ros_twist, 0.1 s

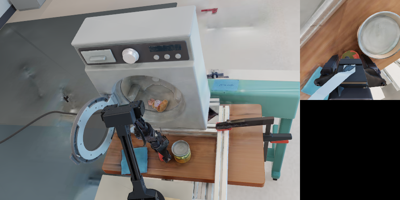R 244 48 24, 10 0 -100, -64 -77 -7, 49. Camera -196 -256 923, 58 34 -74, 23 -94 -26

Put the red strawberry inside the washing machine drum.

twist: {linear: {x: 0.000, y: 0.000, z: 0.000}, angular: {x: 0.00, y: 0.00, z: 0.00}}
gripper: {position: 0.049}
